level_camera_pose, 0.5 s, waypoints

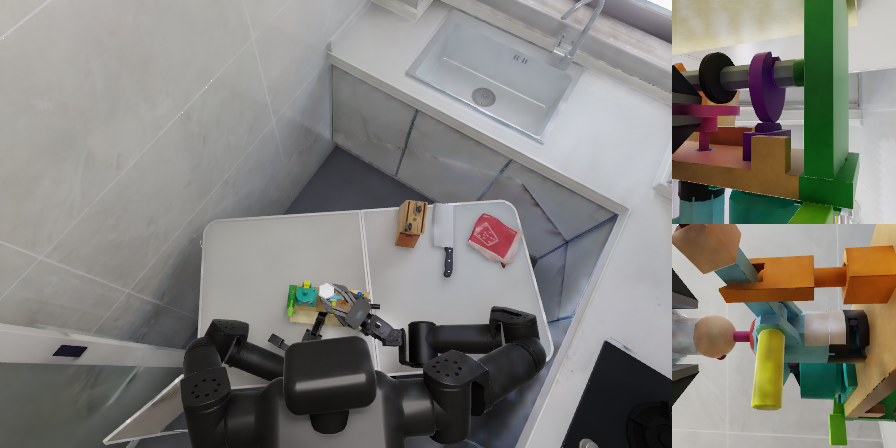R -23 1105 203, -82 -4 57, -57 -2 -82, 42. L -43 1281 179, 39 2 92, 3 -100 1, 8. Camera 1373, 0 93 35, 100 0 0
R494776301418496557443498418042 L489820295539502592503400501008

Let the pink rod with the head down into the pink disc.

R494779301418496557443498418030 L489820295539502592503400501006
